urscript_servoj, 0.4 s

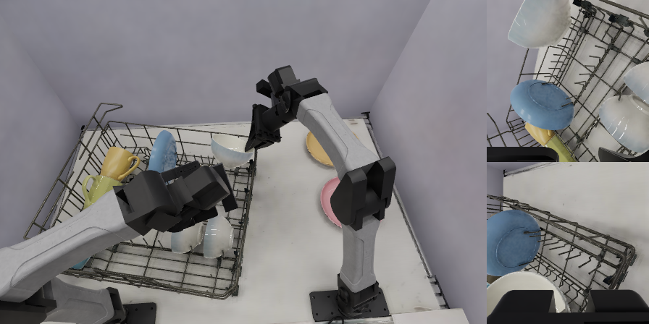R joints 19 117 120 -67 -32 24, 377 -63 213, 17 61 -77, 11 -79 -61, 5. L joints -64 83 91 -77 -38 16, 214 126 266, 68 1 -74, -70 -29 -65, 74. Camera -105 -21 844, 57 -3 -82, -6 -100 0
servoj([0.3353, 2.0465, 2.0867, -1.1723, -0.5528, 0.4135]) # right
rq_move(237) # right
servoj([-1.1227, 1.4454, 1.5836, -1.3415, -0.6624, 0.2822]) # left
rq_move(0) # left

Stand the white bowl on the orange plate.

servoj([0.2250, 1.9640, 2.0835, -1.2167, -0.4493, 0.4386]) # right
rq_move(255) # right
servoj([-1.0729, 1.4263, 1.5967, -1.3789, -0.5736, 0.1198]) # left
